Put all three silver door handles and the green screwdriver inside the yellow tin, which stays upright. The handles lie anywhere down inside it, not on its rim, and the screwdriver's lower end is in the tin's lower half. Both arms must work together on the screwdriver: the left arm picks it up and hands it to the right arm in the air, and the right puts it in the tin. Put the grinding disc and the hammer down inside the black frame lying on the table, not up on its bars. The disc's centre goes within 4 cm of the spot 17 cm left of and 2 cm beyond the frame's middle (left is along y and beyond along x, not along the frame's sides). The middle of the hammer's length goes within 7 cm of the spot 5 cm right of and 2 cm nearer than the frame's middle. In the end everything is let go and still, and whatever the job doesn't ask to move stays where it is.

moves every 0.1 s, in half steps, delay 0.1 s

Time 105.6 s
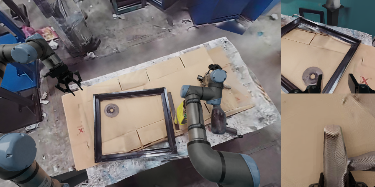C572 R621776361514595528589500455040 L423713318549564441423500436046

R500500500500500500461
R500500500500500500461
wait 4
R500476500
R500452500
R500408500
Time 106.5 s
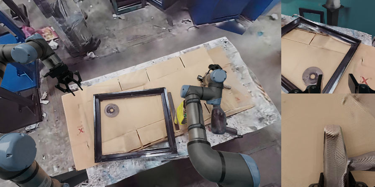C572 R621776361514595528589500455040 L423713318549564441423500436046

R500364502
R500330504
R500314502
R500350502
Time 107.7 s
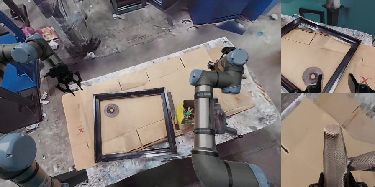C572 R621729361513595527589500455040 L423713318549564441423500436046

R500430500
R500456500
R500472500
R500482500
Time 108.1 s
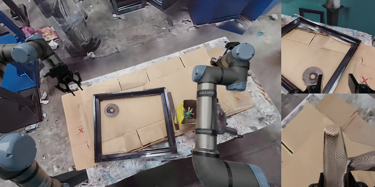C572 R621721361513595527589500455040 L423713318549564441423500436046

R500486500
R500490500
R500492500
R500494500
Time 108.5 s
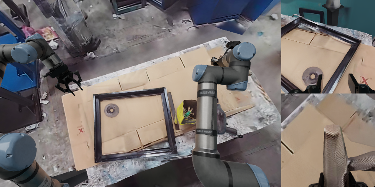C572 R621719361513595528589500455040 L423713318549564441423500436046

hold
hold
hold
hold
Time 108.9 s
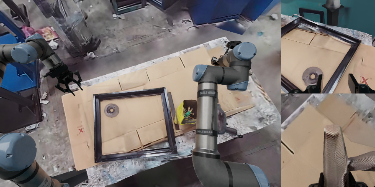C572 R621719361514595528589500455040 L423713318549564441423500436046

R488506501
R452516505
R396530508498500502490
R326548505
R256564497496500502490
R292554495
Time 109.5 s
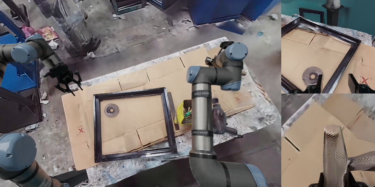C572 R611721362513595528589501455040 L423713318549564441423500436046

R248568476
R209580452496500502490
R261568454
R220582422
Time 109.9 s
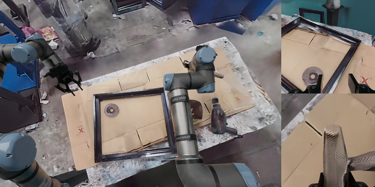C572 R581729360512596527589501455040 L423713318549564441423500436046

R293562434
R251576399496500500490
R314560418
R271576377
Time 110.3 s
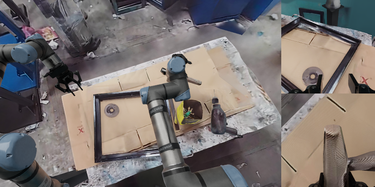C572 R551738351511596526589501455040 L423713318549564441423500436046

R326560401
R291576358500500498490
R345558386
R318574343
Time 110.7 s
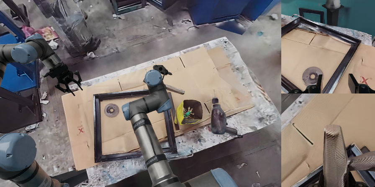C572 R527745338511596525589501455040 L423713318549564441423500436046

R307584306502500498490
R347570336
R348576310
R365576300504500498490
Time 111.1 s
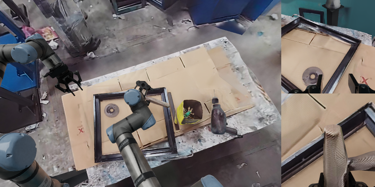C572 R505754319512596525589501455040 L423713318549564441423500436046

R378576290
R397572296504500498490
R424562321
R449546365
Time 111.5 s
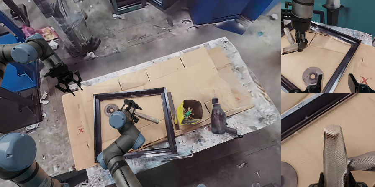C572 R490763295513596527589501455040 L423713318549564441423500436046

R470530411
R484518449
R493510473
R498506486
